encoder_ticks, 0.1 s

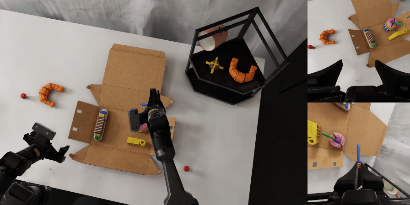R joints 30 98 -88 -6 53 -81, 410 -106 204, 49 14 -86, 80 31 51, 10. L joints -17 51 -35 -4 46 5, 211 225 162, 48 -16 -86, -32 -95 0, 95. Camera 122 -165 1272, 27 6 -96, 21 -98 0
2389,3169,1043,1985,2648,1126,10,1855,2632,1652,2000,2573,2104,95

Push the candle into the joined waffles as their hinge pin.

2473,3137,1073,1862,2686,1148,0,1855,2632,1652,2000,2573,2104,95
